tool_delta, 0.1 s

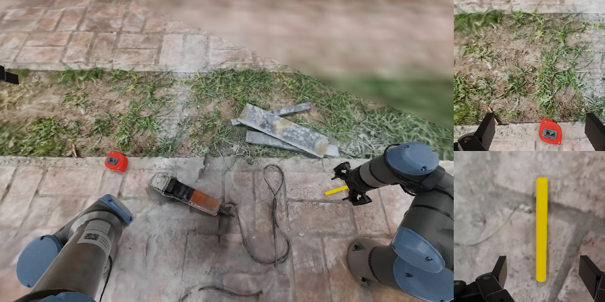R 414 695 157, 0 100 0, 28 0 -96, 73. L -518 318 320, 1 87 49, 100 0 -3, 87. Camera 744, 0 91 41, 100 1 0

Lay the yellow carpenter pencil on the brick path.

R503500504500500500487
